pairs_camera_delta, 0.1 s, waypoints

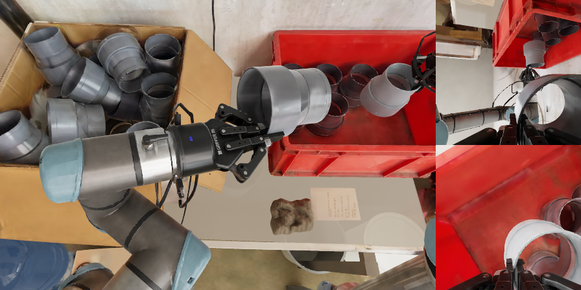R 565 -166 734, 2 40 92, -85 -48 23, 7. L 91 -17 425, 93 -17 32, -29 -89 36, 6. Camera 890, -2 -40 -91

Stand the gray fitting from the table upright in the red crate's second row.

R: position x=+0 y=+21 z=+56 rotation rx=+0.0 ry=+0.1 rz=+0.3 grip=-7 | L: position x=+0 y=+0 z=+0 rotation rx=+0.2 ry=+0.0 rz=+0.4 grip=-6
